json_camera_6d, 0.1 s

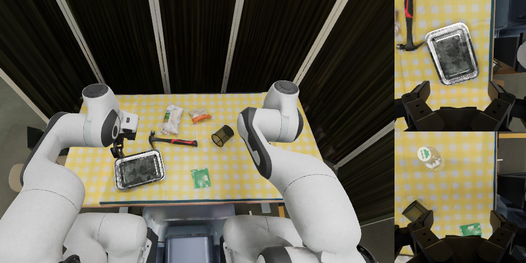R 255 44 922, 0 53 85, -5 85 -53, 85. L -295 60 901, -3 54 84, -2 84 -54, 85. Camera 1111, 2 -54 -84
{"right": {"position": [0.255, 0.044, 0.922], "rotation": [0.999, 0.041, -0.023, -0.047, 0.849, -0.526], "gripper": 0.085}, "left": {"position": [-0.295, 0.060, 0.901], "rotation": [0.999, 0.033, 0.016, -0.019, 0.843, -0.538], "gripper": 0.085}}

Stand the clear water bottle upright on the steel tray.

{"right": {"position": [0.283, 0.031, 0.940], "rotation": [0.999, 0.039, -0.023, -0.045, 0.849, -0.526], "gripper": 0.085}, "left": {"position": [-0.326, 0.070, 0.895], "rotation": [0.999, 0.034, 0.016, -0.020, 0.843, -0.538], "gripper": 0.085}}
